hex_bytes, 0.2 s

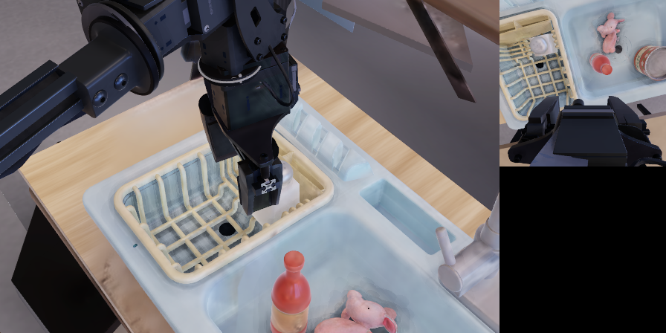R -7 353 326, 7 100 -2, 40 -5 -92, 51. Camera 569, 0 73 68, 100 0 0

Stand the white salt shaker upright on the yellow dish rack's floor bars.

86878C83281D7E77A1000
